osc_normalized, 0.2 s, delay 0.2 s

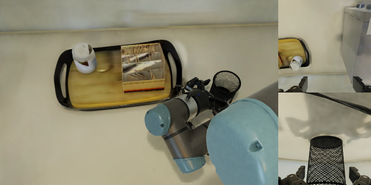R 497 -240 71, 58 -70 -42, 77 64 0, 87. L 372 464 424, 48 0 -88, 0 100 0, 88. Camera 0 0 855, 53 3 -85, 1 -100 -2

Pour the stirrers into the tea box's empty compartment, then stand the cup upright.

[-0.021, 0.024, 0.057, 0.000, 0.000, 0.000, -1.00, 0.000, 0.000, 0.000, 0.000, 0.000, 0.000, -1.00]
